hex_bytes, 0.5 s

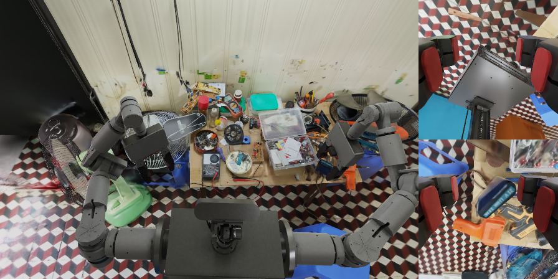R 595 1202 569, 1 100 1, -15 0 99, 106. L -255 1160 518, 9 98 -16, 88 0 48, 106. Camera 1333, -1 85 52, 100 1 0

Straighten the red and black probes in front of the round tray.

8837BB80280180F86F000800800800800800800000
